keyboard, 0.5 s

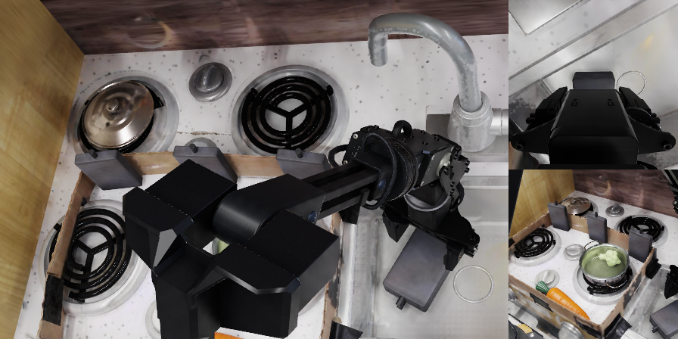R -20 716 264, -6 99 -8, 81 0 -59, 52. Camera 705, -23 87 44, 97 26 0

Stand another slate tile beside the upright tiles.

> f6
